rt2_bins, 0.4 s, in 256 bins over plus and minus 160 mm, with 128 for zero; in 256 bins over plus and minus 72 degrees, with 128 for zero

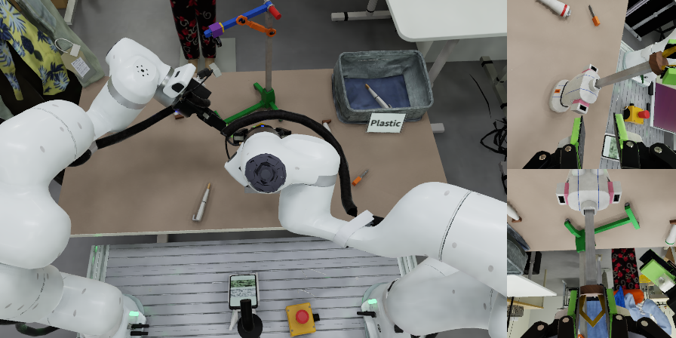R 382 -39 274, 69 -2 -73, 2 100 -1, 30. L 420 44 218, -29 -74 -60, -69 -27 67, 35. Camera -140 -8 1093, 45 -1 -89, -4 -100 -1

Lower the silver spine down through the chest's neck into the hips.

0 128 128 120 128 128 128 255 128 128 128 128 128 128 155
